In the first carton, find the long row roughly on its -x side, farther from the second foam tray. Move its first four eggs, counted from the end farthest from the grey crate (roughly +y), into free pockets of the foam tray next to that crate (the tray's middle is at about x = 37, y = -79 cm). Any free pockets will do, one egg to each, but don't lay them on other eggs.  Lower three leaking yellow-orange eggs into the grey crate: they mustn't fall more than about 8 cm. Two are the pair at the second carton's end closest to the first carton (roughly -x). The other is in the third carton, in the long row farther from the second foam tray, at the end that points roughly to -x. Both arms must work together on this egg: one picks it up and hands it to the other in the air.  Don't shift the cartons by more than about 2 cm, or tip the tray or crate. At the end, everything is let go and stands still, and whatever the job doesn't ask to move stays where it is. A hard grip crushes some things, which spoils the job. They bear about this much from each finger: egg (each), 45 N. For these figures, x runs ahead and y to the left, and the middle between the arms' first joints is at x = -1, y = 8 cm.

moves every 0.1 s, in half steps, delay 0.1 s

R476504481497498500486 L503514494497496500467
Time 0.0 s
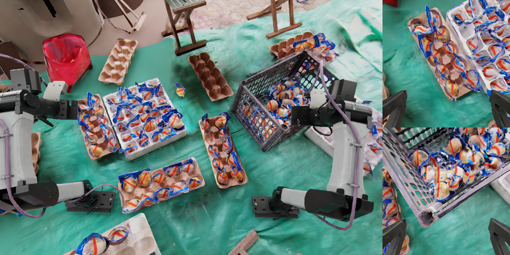C562 R610668351497588547600502501090 L386668353502589546600499499090

R454508461493494498486 L504528487494490500467
R451508458493494498493 L503530486493488498482
R447506446492496500486 L506530483493486498492
R447512440489498500486 L506530483494484500492
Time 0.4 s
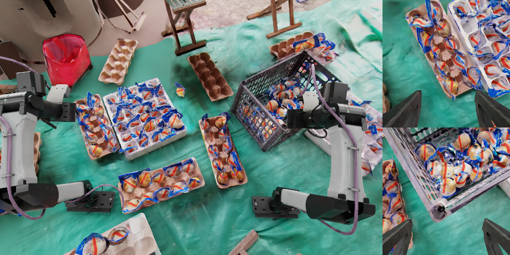C562 R604670349495589545600503506074 L386672352501591542600498502056

R441518437486498500492 L507534479494482500495
R440524433484498498491 L506538477493480498500
R443528433483500497491 L505538479493478498500
R449530436483500497495 L506536480494478500500
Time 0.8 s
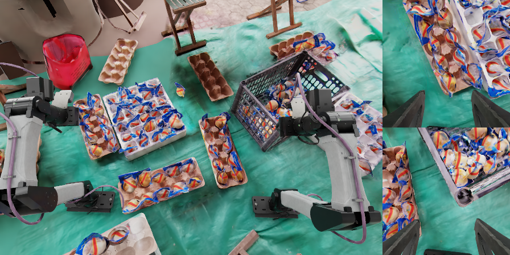C562 R593672341492591540599503512057 L388678349498593538600498509050

R453536440485500496500 L506538480494478500500
R454540441485500496500 L505538479493478498500
R457542444485500496500 L503536480493478498500
R458544446486500494500 L505538479493478498500
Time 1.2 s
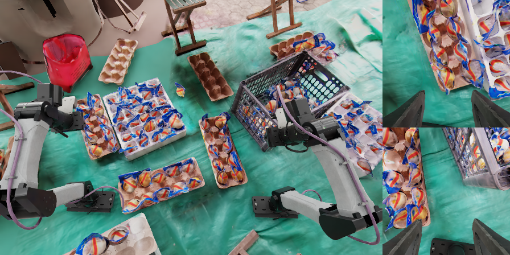C562 R582678333491594532598503519055 L389685346496594533598498518050

R461548449487502493500 L506540477493478498500
R464546451489500494500 L506538477493478498500
R465546456493500496500 L505538479493478498500
R465548459497500497500 L505540479493478498500
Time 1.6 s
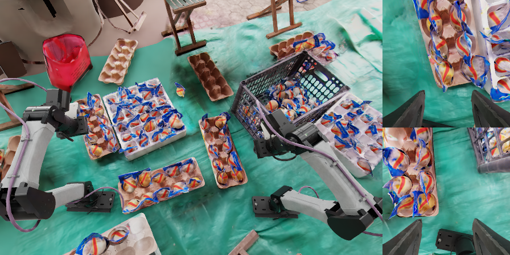C562 R574687324492597523597502524055 L390692343494596527596498527050

R467548460499498499500 L505538479493478498500
R468550461500498500500 L505538476493478498500
R468548464503498500500 L506538477493478498500
R469546466503498500500 L505536476493478498500
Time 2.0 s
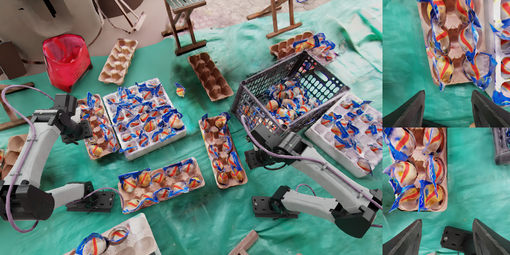C562 R568695318492598519596502529055 L392698341494597523594498535050

R479528478 L502524482494484500500
R486522486506504500500 L502520484494486500500
R489520489506502500500 L502518484496488499500
R490524484 L502522482494488500500
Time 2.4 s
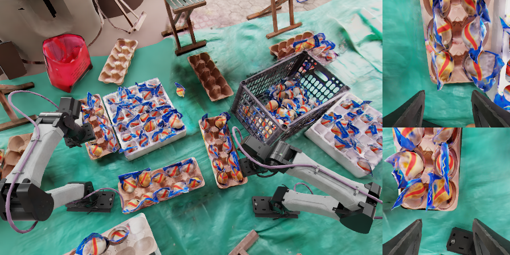C562 R562703312491598519594502533055 L393703339493598519591498542050

R495520486 L502520482494490500500
R496514490506500500500 L502516484494492500500
R499512493 L500512486494492500500
R499510493 L500512486494494500500
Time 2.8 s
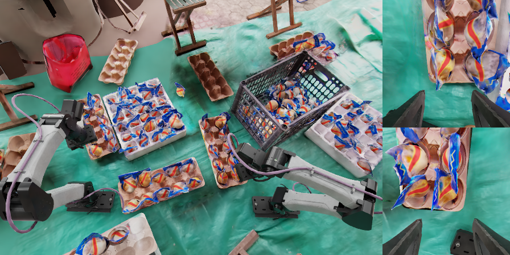C562 R560707309491598519594502534055 L393706338493598518589498546050

R499508493 L502514484494494500500
R499508493504500499500 L502514484494494500500
R501508496 L502514484494494500500
R506504497 L500508486494496500500
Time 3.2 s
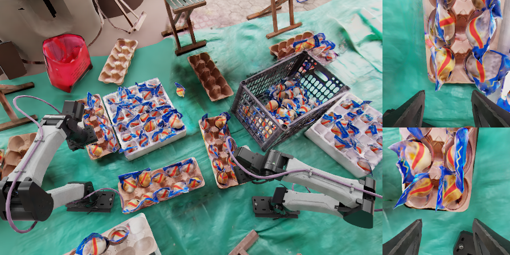C562 R559708308489598519594503535055 L393707338493598517588498548050

R508500500 L502506487494498500500
R510498502 L502504487
R510498502 L502504487
R510500502 L502504487
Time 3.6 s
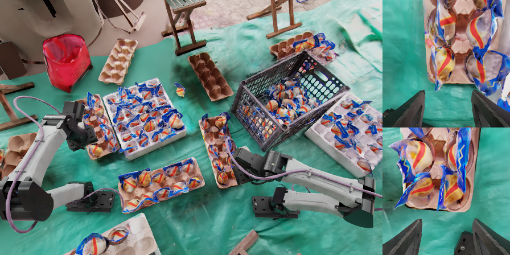C562 R558709308489598519594503535055 L393708338493598517587497549050

R508500500 L502504487
R508500500 L500504489
R507498499 L499504490
R506500497 L499502493
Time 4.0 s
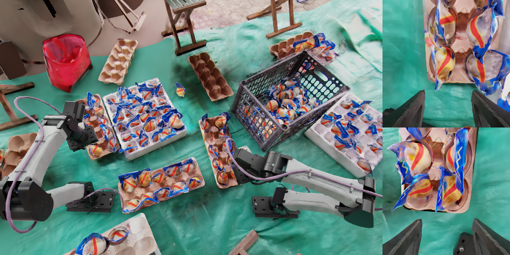C562 R559709308490597521594502535055 L393708337494598516587498549050

R506500497 L499500496
hold
hold
hold
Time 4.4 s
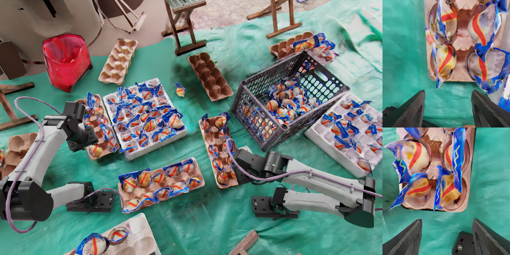C562 R559709308491597521594501535055 L393708336494599515587498549050

hold
hold
R494508500502502493495 L496508499503498497495
R490516498503506486495 L492518497506496492495
R484526498506510477491 L487528496510496485490
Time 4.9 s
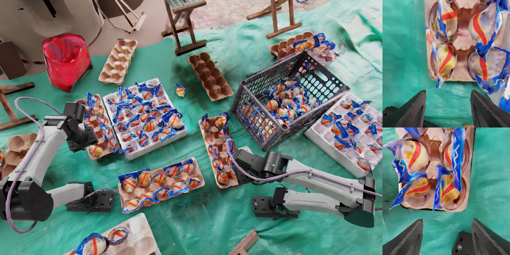C562 R559709307492597521594500535051 L393709336494599514587498550046

R480530503509514475493 L484532501514496480492
R480530508512518475492 L490536513517500480492
R476528512514518478495 L495540521517502483500
R481528518512516486500 L502536528516504487500
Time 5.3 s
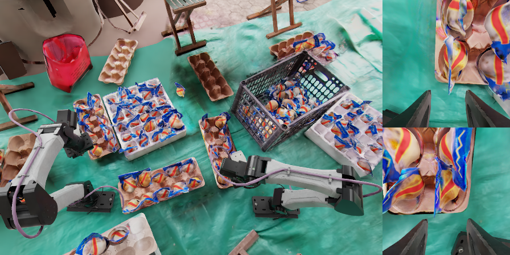C562 R558716306510597522593484532041 L390716332500599515583492555036

R484528521511512494500 L502528531514506492500
R488526522508510500500 L504520533513506493500
R494528520506506500500 L501518530510504496500
R498528516 L501518524507502496500
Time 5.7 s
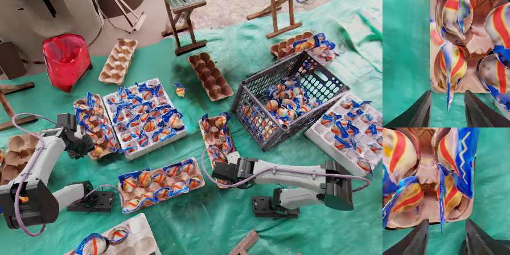C562 R556719307515596525594478527039 L390721334503598519584487553035

R500526514 L501516521506502497500
R498522516 L501514518506502497500
R501524516 L501514518506502497500
R501516513501500499495 L504510516504502496495
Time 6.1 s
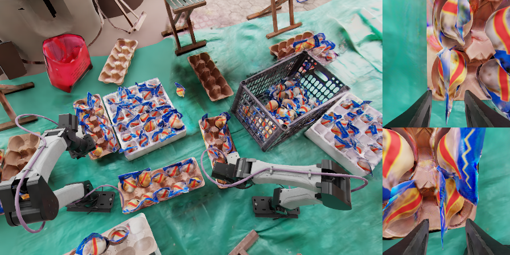C562 R556723308515595526594478525039 L390723335503598520584487553035

R503512511501500499495 L504506516504502496495
R504506510501500499489 L505502514504502496489
R506504509501500499489 L506502511503502497489
R506502509501498499489 L504502510503502497489
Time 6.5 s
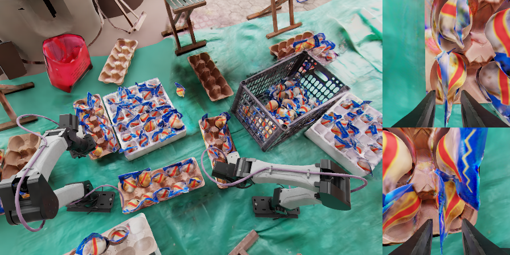C562 R557725309515595526595479525029 L390724336503598521584486553024

R503500509501498499489 L504502510503502497489
R501500507501498499489 L503502509503502497490
R501500507503500500491 L504500507503502497493
R501500507503500500493 L503500506
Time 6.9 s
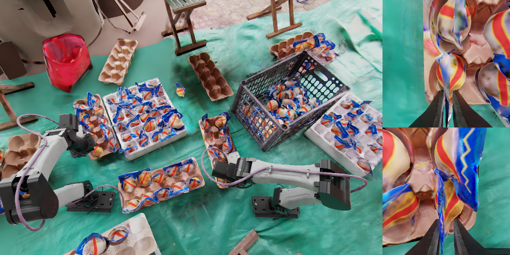C562 R557725309515595526594478525012 L390724337504598521584485553008

R501500507 L504500504
R499500504 L504500504
L503500503
L501500504
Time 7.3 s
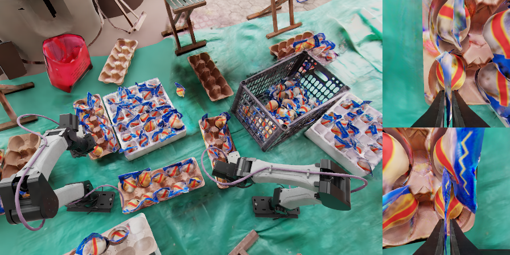C562 R557725309516595526594478525006 L390724337504598521584485553007

L501500504
L503500503
hold
hold
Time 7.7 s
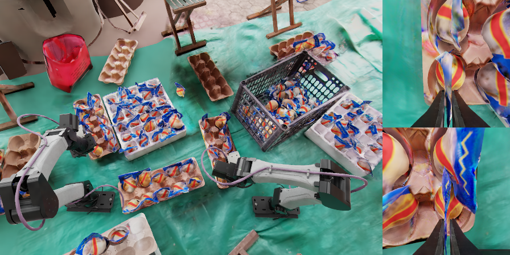C562 R557725309516595526594478525006 L390724337504598521584485552007

hold
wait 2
R499486496 L497486497499498501500
R496472493 L494472491496498504500
R490450484 L494450491
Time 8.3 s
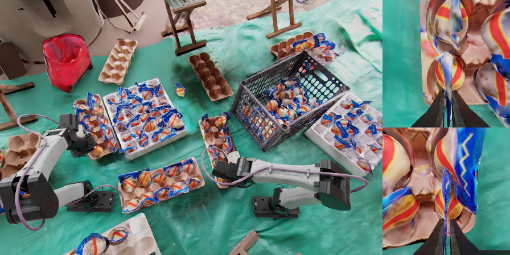C562 R557725310515595527594478525006 L390724337505598522584484552007

R488428479 L494428494
R490412476 L492410494
R500404477 L493402487
R514390500501502499500 L510390485498506507500
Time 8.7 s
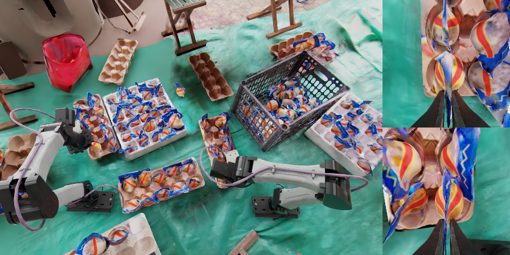C562 R553716308513595528594479525006 L390715339505597522584484552007

R529382519506500497500 L527384485501518510500
R542390535509498497500 L541404485504526513500
R549402545511496497500 L543428484505528514500
R547420543510492496500 L538452482504524516500
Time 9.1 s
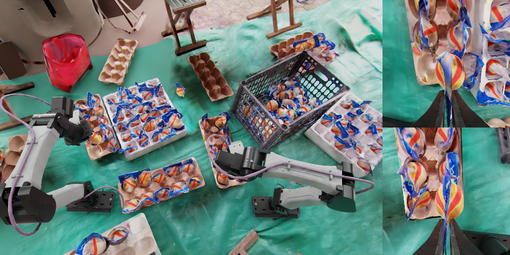C562 R553701311509595531596483523006 L395701341507596526589482543007

R540424547511490497500 L533458491507524516500
R535426550511488500500 L531458500513524516500
R530426551513488502500 L528458503517522514500
R529426553515488504500 L530460507520524514500
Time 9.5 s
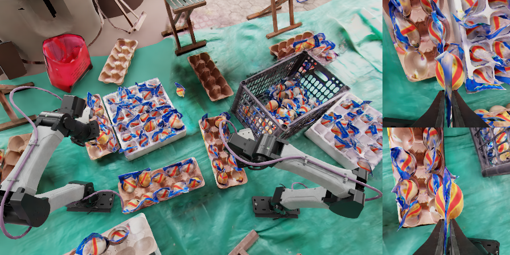C562 R559689321508592537596483522006 L405696341509596527596484524007

R525426554515486504500 L531458512522524514500
R522428554515486507500 L531458517524526513500
R519426560517486509500 L532458522527526510500
R518426561518484510500 L532460524527526510500
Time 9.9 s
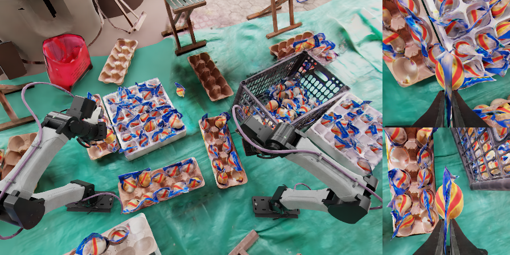C562 R564681330506590543596483522006 L413695341511595530598485509007

R510428560518484513500 L534460526528526509500
R506428561517482514500 L536460526530526507500
R503428564517480517500 L538460527530526507500
R502432565517480517500 L538460527528526506500
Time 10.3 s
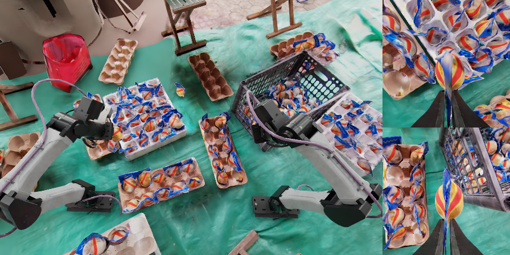C562 R570672339505587549596482522006 L420693343516592535599486492007

R499438571514480517500 L539462529530528505500
R498444575514480517500 L541464530528528503500
R498444575514480517500 L543466530528528503500
R500448578515480519500 L549468530527528502500
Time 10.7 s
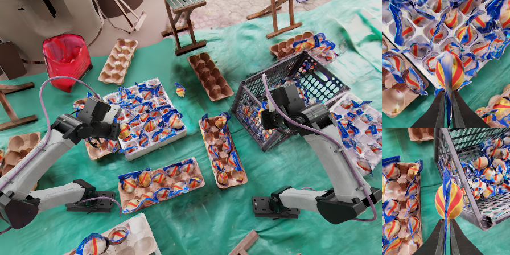C562 R577664351500584554596486522006 L429691346523588541595488472007

R503450581515478519500 L553468529527530499500
R505452582514480517500 L551468529527528496500
R506460584511480517500 L555466528527530496500
R507466585511480517500 L558468528527530493500
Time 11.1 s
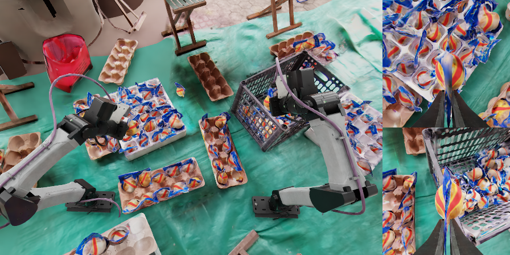C562 R584660362496583556597489523006 L437689349531584544590490457007

R510474582510482516500 L559472523526530495500
R513488579507484516500 L560470525526530492500
R514496578507484516500 L563470525526532492500
R516502574505484514500 L562472523524530490500
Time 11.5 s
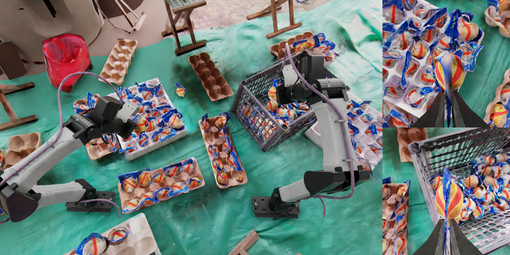C562 R591661374493584555597493524006 L446687351541579545581491442007

R519510571507486513500 L566472522523530489500
R519514571508486511500 L570468521524532488500
R520518567508486511500 L570468521524532488500
R522522568508488511500 L576464521524532485500
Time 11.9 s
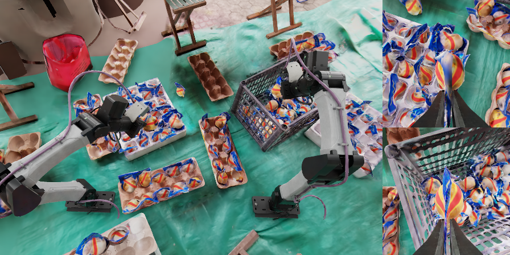C562 R599667382491586551597496525006 L456688353551575542570492429007

R522526568510488510500 L580458522527532482500
R520524567510488510500 L580454522526530481500
R522528565510488510500 L583448522526530478500
R525534565508490509500 L587442524526532475500
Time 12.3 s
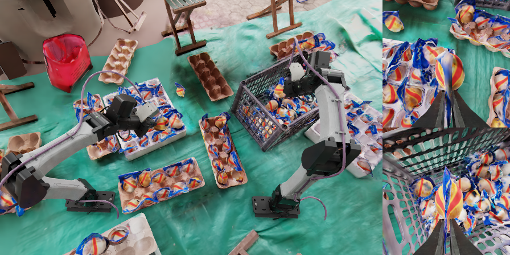C562 R606675389490587548597498525006 L467689355562570536557492418007

R525534565508490509500 L587438524526530475500
R525536565510490507500 L589438522526532472500
R525536565510490507500 L589438520524532473500
R523534564511490509500 L585438518523532472500
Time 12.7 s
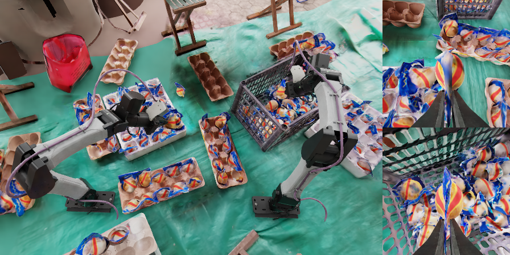C562 R614686395490589544597499524006 L478688357572563529543492410007

R526536564511490509500 L586438517523532472500
R526538564511490509500 L585438515522534471500
R526538564510490507500 L585438515520532472500
R526540564510490507500 L583440514517534472500
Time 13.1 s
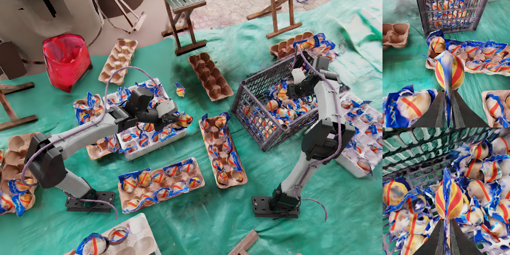C562 R621696401490590542597499524006 L490687359582554519527493404007

R525542563510490507500 L583440511516534471500
R525542560510492507500 L581440508515534472500
R526544558510492507500 L579444507513534470500
R525542557510492507500 L575444505512532472500
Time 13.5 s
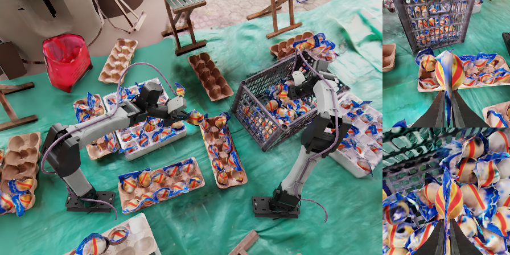C562 R628706407491591540597499524006 L502685361589545506511493401007

R520536553510492507500 L568448504512530475500
R512526547510492507500 L555450502510524479500
R499508537511492509500 L548452501509522480500
R491496528510492507500 L544454499507520482500
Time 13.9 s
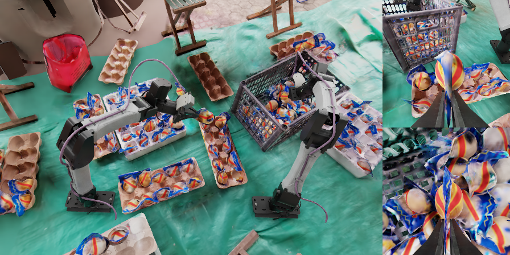C562 R634714411491592539597499524006 L510683363593538495498493400007

R488496522508492509500 L540458501509518483500
R488496522508494509500 L535464499507516485500
R488496520508494509500 L530466499507514487500
R487496518508494509500 L528464500507512487500
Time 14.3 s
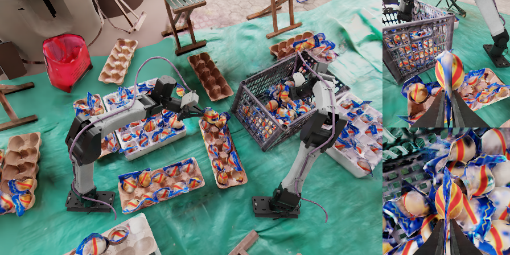C562 R634714412491591540597499525006 L516681363594532487489493401007

R488494517507494507500 L527464502507510487500
R488494514506496506500 L527466502506510489500
R493494510504496504500 L524470502506508489500
R494496503 L518470502506506492500
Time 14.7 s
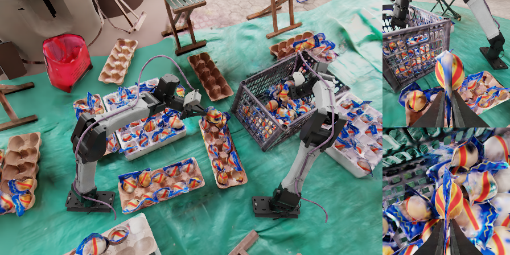C562 R633714414487590542596501527006 L519680363594529482483494402007

R496498501 L513472499506504494500
L510470499506502494500
L508474500506500494500
L507478499504500496500
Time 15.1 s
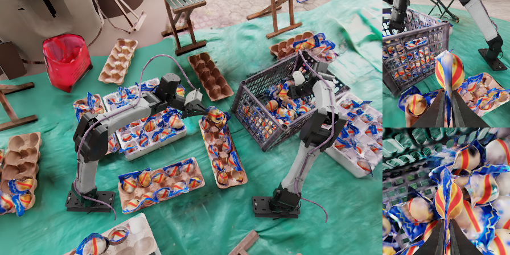C562 R632714415486589543596502528006 L520679363594527480481494402007

L506480500504500496500
L504482501
L503488503
L500494503
